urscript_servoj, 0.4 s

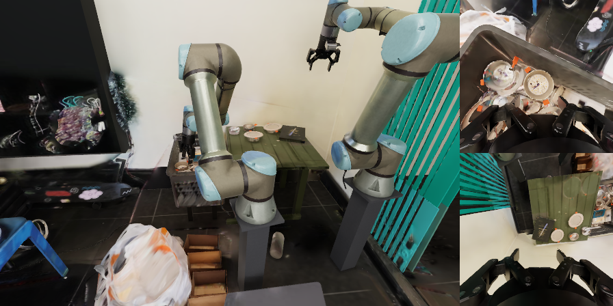R joints 80 -106 97 -99 -94 10, 460 -231 420, 30 -11 -95, 34 94 0, 88. L joints 93 -51 104 -140 -81 76, 578 476 -78, -6 17 -98, 95 30 0, 88. Camera -581 531 603, 84 -23 -49, -26 -96 0
servoj([1.4024, -1.8495, 1.6862, -1.7277, -1.6367, 0.1811]) # right
rq_move(0) # right
servoj([1.6167, -0.8947, 1.8151, -2.4440, -1.4096, 1.3191]) # left
rq_move(0) # left

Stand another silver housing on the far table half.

servoj([1.6261, -0.8630, 1.8158, -2.4789, -1.4094, 1.3291]) # left
